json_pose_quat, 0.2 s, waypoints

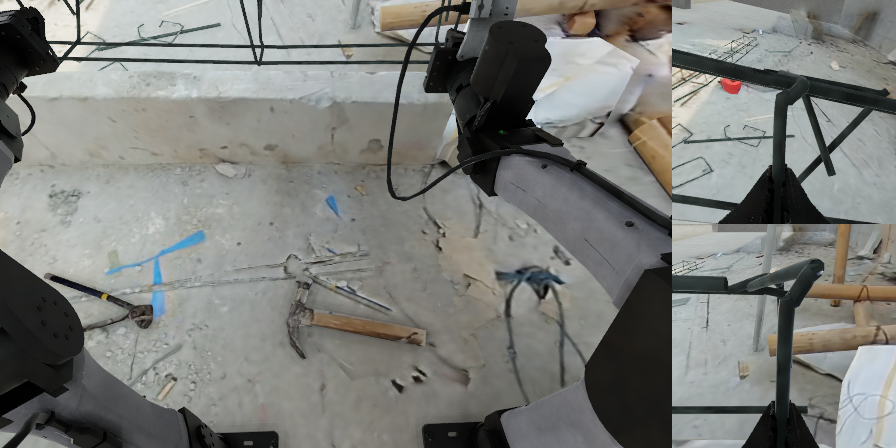R 552 -164 310, 100 1 -9, 1 -100 -3, 5. L 559 432 336, 100 -3 -8, -2 -98 18, 5. Camera 68 35 641, 46 -4 -89, -4 -100 2
{"right": {"position": [0.552, -0.164, 0.310], "rotation": [0.012, -0.739, 0.008, -0.674], "gripper": 0.005}, "left": {"position": [0.559, 0.432, 0.336], "rotation": [0.074, 0.732, 0.056, 0.674], "gripper": 0.005}}

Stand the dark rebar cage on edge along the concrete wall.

{"right": {"position": [0.559, -0.170, 0.290], "rotation": [-0.004, -0.724, 0.004, -0.689], "gripper": 0.000}, "left": {"position": [0.572, 0.434, 0.325], "rotation": [0.052, 0.690, 0.052, 0.720], "gripper": 0.000}}
